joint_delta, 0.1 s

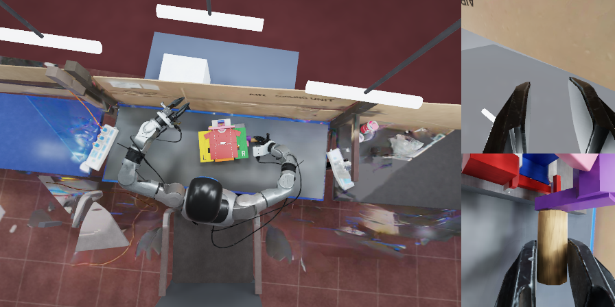R joints -52 -62 71 38 10 -48 26, 329 -158 42, 37 68 -64, 75 19 64, 19. L joints -132 97 -119 -7 70 -5 21, 372 155 333, 78 -62 -5, 62 78 -7, 25. Camera 55 -72 1270, 15 2 -99, 15 -99 0

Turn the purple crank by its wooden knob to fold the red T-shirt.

R512478500467496504483481 L500500500500500500500501
